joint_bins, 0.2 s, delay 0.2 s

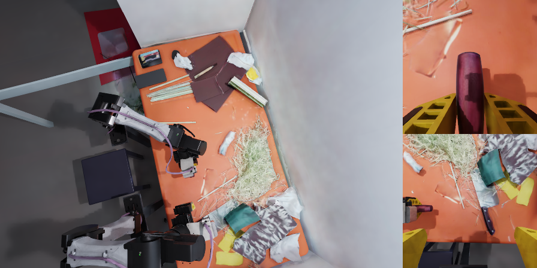R joints -12 78 97 -82 -6 -11, 280 -272 305, 46 1 -89, 1 -100 0, 94. L joints -35 109 73 -33 28 50, 298 -71 67, -1 -55 -83, -100 1 1, 27. Camera 340 -128 1067, 5 18 -98, 96 -27 0

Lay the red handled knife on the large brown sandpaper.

128 128 128 128 128 128 255 131 126 129 123 126 128 0
